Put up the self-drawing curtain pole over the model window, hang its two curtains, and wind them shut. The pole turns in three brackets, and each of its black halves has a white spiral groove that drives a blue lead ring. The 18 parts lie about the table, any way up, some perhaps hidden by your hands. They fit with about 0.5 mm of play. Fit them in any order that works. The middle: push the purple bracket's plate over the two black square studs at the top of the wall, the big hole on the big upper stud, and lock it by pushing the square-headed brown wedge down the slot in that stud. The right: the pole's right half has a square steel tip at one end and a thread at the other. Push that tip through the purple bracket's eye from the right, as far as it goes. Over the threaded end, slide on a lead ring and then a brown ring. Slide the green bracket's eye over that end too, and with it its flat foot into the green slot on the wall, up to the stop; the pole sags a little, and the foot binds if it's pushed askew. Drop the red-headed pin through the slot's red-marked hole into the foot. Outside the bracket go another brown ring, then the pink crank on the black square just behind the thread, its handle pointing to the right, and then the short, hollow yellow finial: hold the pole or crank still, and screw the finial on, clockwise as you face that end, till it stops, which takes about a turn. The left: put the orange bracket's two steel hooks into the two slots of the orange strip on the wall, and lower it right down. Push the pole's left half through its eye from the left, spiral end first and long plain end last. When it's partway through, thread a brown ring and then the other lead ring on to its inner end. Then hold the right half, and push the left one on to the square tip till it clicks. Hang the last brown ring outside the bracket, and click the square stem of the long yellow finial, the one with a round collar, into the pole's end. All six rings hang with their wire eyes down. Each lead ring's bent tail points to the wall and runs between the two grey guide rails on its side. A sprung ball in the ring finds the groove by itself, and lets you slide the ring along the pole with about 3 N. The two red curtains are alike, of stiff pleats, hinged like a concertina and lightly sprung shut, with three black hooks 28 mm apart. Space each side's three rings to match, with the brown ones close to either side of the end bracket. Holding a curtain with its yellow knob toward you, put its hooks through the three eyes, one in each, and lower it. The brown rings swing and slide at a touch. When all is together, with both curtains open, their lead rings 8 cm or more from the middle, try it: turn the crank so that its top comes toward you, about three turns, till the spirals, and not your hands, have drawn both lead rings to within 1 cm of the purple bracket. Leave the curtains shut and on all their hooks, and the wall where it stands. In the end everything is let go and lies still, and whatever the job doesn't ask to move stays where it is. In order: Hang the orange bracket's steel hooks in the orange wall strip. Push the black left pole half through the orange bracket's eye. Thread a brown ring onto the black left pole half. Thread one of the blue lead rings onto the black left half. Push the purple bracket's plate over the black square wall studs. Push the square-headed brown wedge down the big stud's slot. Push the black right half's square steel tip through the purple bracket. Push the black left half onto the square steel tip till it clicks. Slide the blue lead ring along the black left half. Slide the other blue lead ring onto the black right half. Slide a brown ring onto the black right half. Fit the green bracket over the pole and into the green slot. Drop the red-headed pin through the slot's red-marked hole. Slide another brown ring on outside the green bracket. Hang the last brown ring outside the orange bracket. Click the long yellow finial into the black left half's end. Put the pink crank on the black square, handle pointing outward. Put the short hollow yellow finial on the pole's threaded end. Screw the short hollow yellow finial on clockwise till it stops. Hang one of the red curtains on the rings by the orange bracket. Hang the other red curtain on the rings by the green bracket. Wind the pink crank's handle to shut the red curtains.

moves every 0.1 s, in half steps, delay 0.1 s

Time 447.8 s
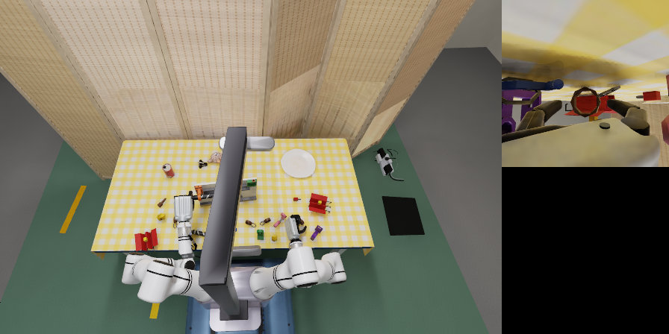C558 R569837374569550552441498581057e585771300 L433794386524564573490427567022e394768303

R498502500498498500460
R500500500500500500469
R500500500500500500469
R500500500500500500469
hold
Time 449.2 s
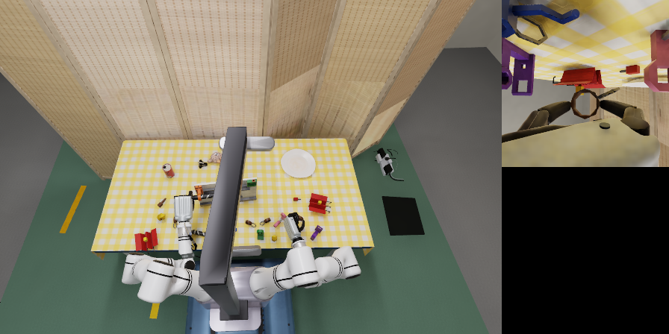C558 R565822373562542566426503568036e595759304 L433794386524564573490427567022e394768303

R444450496507466484490
R438454496507466484490
R432456497507464484490
R432458499505464482490
R434464504505466482490
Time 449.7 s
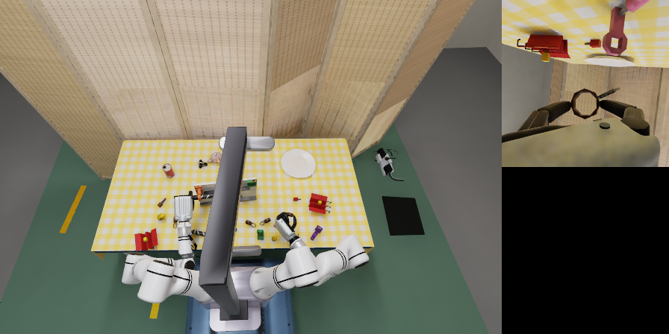C558 R549810372544529585410512542036e599748312 L433794386524564573490427567022e394768303

R435468506505468484490
R458480503503480490490
R458480505505478488490
R445478508507470484490
R461484507505480490490
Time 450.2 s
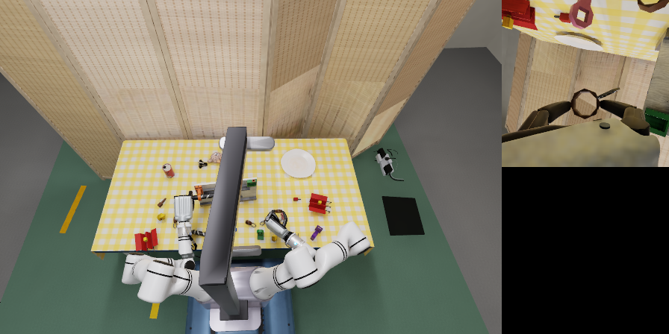C558 R535803374524521595405523519036e598739321 L433794386524564573490427567022e394768303

R463486508505480488490
R449482513505472482490
R441478518507466480490
R443482518509466481490
R446484520511466481490
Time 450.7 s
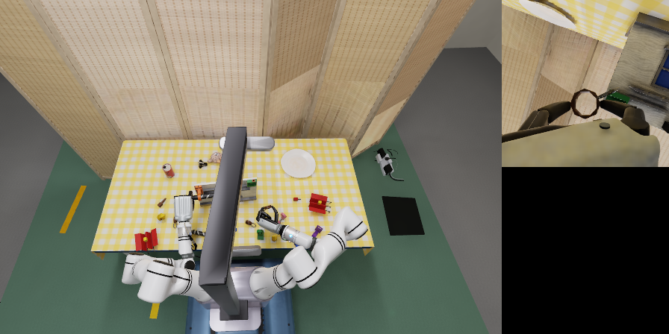C558 R522798377502514599406535497036e593729332 L433794386524564573490427567022e394768303

R448488521509468481490
R450490523511468481490
R452490521511466481490
R456492523513466479490
R458492523515466479490
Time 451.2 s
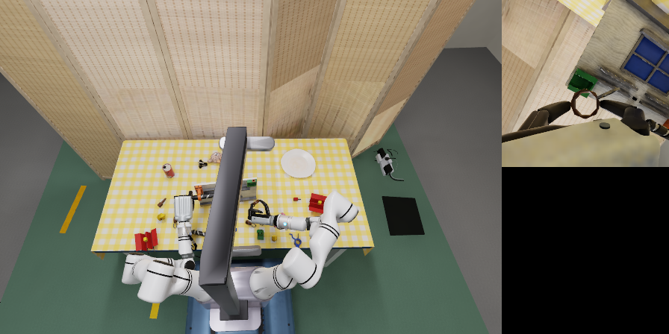C558 R509795382475508596418551474036e583718342 L433794386524564573490427567022e394768303

R458496521513468481490
R458496521513468481490
R461498519515466481490
R459498517515464483490
R459498515515466485490
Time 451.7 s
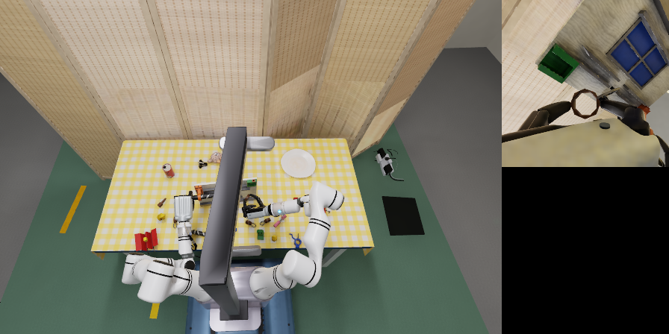C558 R499795387449504586438568460036e569711349 L433794386524564573490427567022e394768303

R459496513515466485490
R459500511515466485490
R459500509515464485490
R460500505515464485490
R460500505515464487490
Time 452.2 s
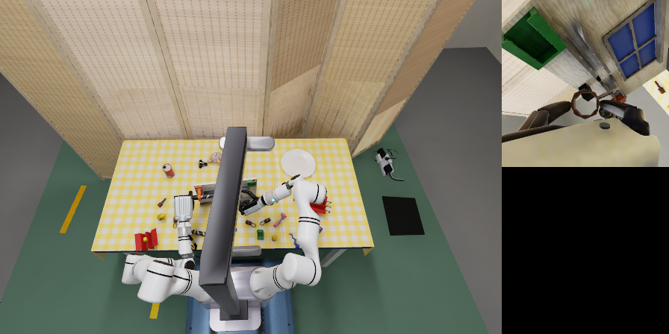C558 R489794391426502567462581455036e556711353 L433794386524564573490427567022e394768303

R458500503515464487490
R462502499515468489490
R474500498509480493490
R480502495504486494490
R478500495504488496490
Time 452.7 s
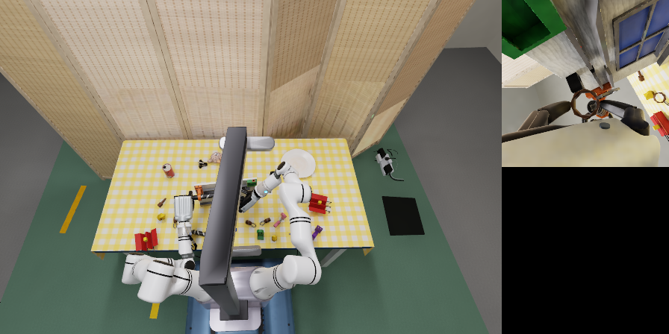C558 R480794393412504548481588458036e545716355 L433794386524564573490427567022e394768303

R480502495502490498490
R484502495502492498490
R484502495502492498490
R482500495502492498490
R484500495502492498490
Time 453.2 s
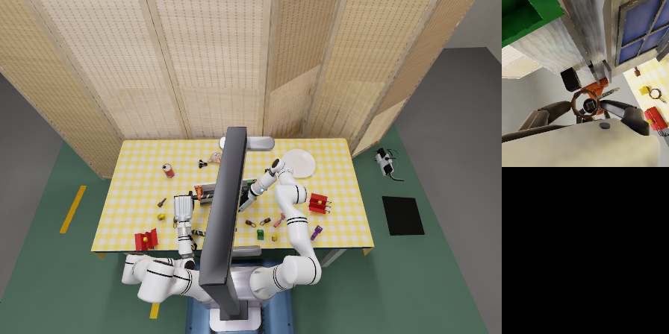C558 R476794392409504541486590459036e541718355 L433794386524564573490427567022e394768303

R490500495502494498490
R494502496
R498502498
hold
hold
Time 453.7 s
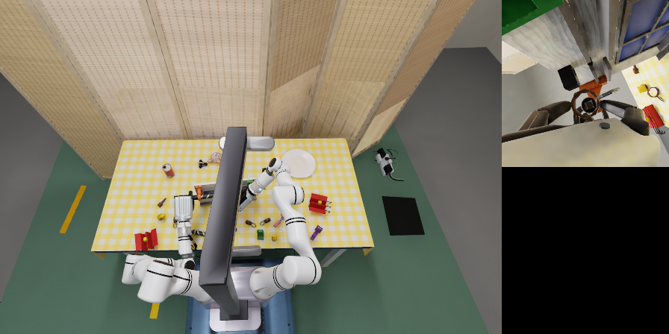C558 R474794392408504538487591460036e539720355 L433794386524564573490427567022e394768303

R500502496
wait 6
R494500500498502502490
R488500499496504504490
R490498501
R496496502
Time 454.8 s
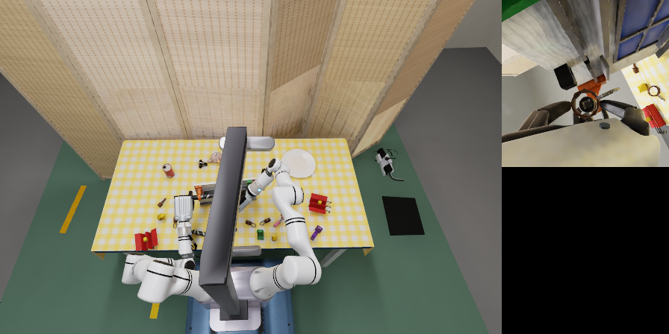C558 R473795391408504539486590458036e539720355 L433794386524564573490427567022e394768303

hold
hold
R498496504
R498496504
R500498504
R500498504
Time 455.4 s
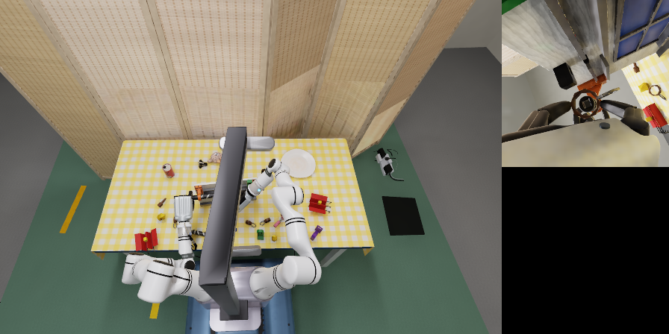C558 R473795391408504540486590458036e539721355 L433794386524564573490427567022e394768303

hold
hold
hold
R492500497
R482500497
R478500495
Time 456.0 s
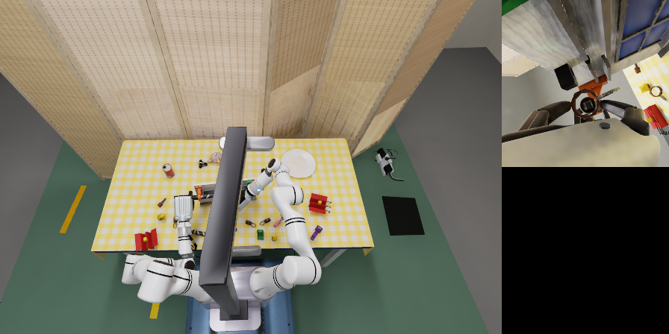C558 R472794392408504540486590458036e539720354 L433794386524564573490427567022e394768303

R478500495502500500490
R478502495
R482500499
R486500499
R486502497
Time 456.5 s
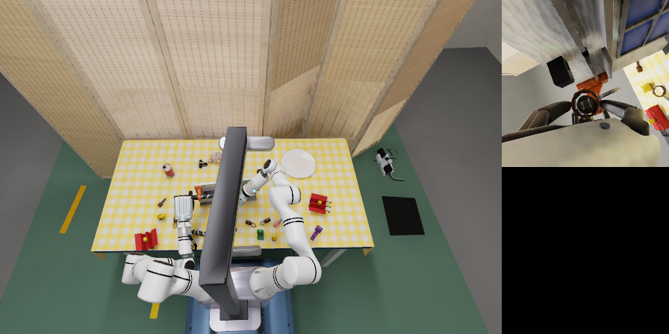C558 R467794391408503540485590459036e536719354 L433794386524564573490427567022e394768303

R484502497
R482502495
R488502497
R496502498
hold
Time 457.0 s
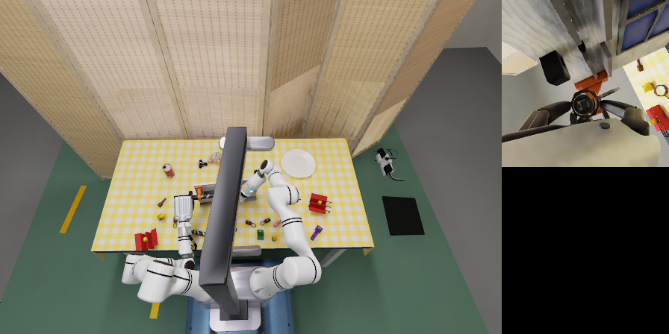C558 R464794390408503540485590459036e534719354 L433794386524564573490427567022e394768303

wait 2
R500502498500500498521
R500502498500500498521
R500500500500500500517
R500500502500500500505
hold
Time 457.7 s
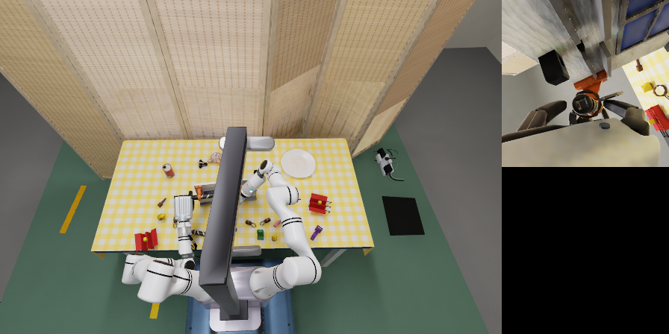C558 R464794391408503540485590459046e534719354 L433794386524564573490427567022e394768303

hold
hold
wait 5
R529498490498502500500
R556496478496504502500
R555496484496506502500
